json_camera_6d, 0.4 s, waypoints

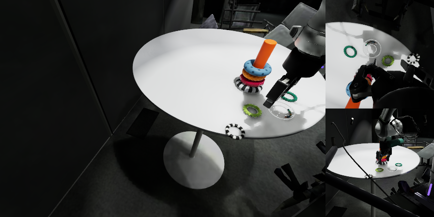R 356 -26 503, -3 67 74, -79 44 -43, 86. Camera 423, 1 -68 -73
{"arm": {"position": [0.356, -0.026, 0.503], "rotation": [0.612, 0.601, -0.514, -0.790, 0.439, -0.427], "gripper": 0.086}}

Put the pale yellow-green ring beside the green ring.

{"arm": {"position": [0.325, -0.014, 0.543], "rotation": [0.636, 0.566, -0.524, -0.772, 0.460, -0.439], "gripper": 0.086}}
